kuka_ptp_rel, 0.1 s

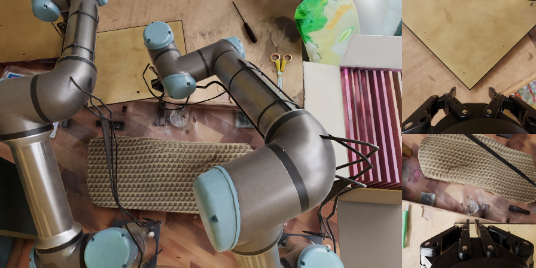R joints 118 -59 87 -117 -90 15, 523 171 90, 0 0 -100, -24 97 0, 18. L joints 103 -32 44 -102 -90 -45, 792 577 50, -1 0 -100, -85 53 0, 88. Camera 80 3 976, 31 7 -95, 8 -100 -4

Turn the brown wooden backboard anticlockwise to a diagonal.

R: PTP_REL {A1 0.00, A2 -0.02, A3 -0.03, A4 0.05, A5 0.00, A6 -0.06}
R: GRIP(17.8)
